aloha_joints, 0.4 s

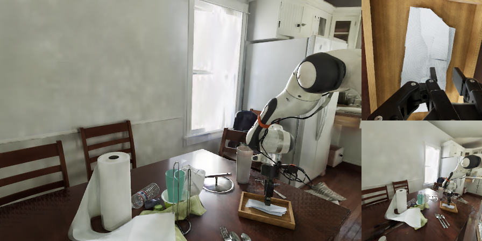R joints -34 35 -11 -114 20 130 -79, 387 -340 51, -12 32 -94, -34 88 34, 26. Camera 174 563 605, 60 -77 -22, -78 -62 2
[-0.587, 0.614, -0.187, -1.994, 0.357, 2.263, -1.384, 0.30]

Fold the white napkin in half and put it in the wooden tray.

[-0.466, 0.342, -0.264, -2.182, 0.224, 2.420, -1.249, 0.31]
